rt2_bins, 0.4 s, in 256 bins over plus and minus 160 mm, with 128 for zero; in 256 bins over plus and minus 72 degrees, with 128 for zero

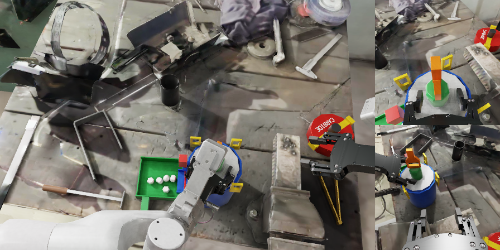R 463 -115 272, 25 78 -57, 95 -31 0, 48. L 441 71 176, 81 -27 -52, -31 -95 0, 58. Camera 169 87 879, 46 7 -89, 16 -99 0

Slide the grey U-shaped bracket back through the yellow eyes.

0 128 128 128 128 128 128 80 109 148 158 134 143 112 44
